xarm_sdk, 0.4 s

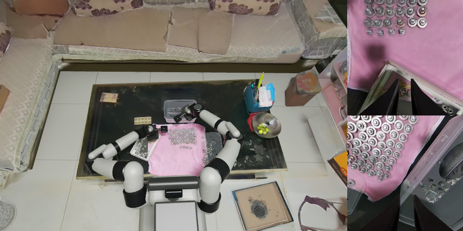R 524 -126 119, 8 2 -100, 86 51 8, 18. L 411 86 73, 4 -34 -94, -100 -7 -2, 16. Camera -140 14 1345, 49 -3 -87, -5 -100 1
right.set_servo_cartesian([523.7, -125.9, 119.2, 175.6, 1.5, 120.7])
right.set_gripper_position(171)
left.set_servo_cartesian([411.3, 86.5, 73.3, -179.1, -19.8, -86.3])
left.set_gripper_position(149)

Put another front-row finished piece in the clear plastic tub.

right.set_servo_cartesian([469.9, -134.1, 111.3, 177.0, 1.5, 129.2])
right.set_gripper_position(185)
left.set_servo_cartesian([413.8, 56.5, 74.2, -179.6, -19.7, -86.6])
left.set_gripper_position(159)
